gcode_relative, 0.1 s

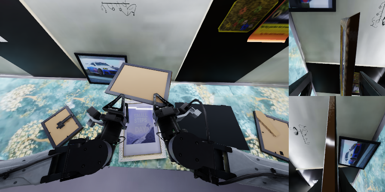R 216 -39 264, 96 29 -6, -6 -1 -100, 11. L 203 88 245, 98 -18 -7, 8 1 100, 64. Camera 64 1 553, 48 2 -88, 2 -100 -1

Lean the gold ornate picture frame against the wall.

T1 G91 G1 X0.3 Y0.4 Z0.2 A0.1 B0.2 C0.0 S0.0
T2 G91 G1 X4.0 Y-1.5 Z0.3 A-0.2 B-0.1 C-0.3 S64.7
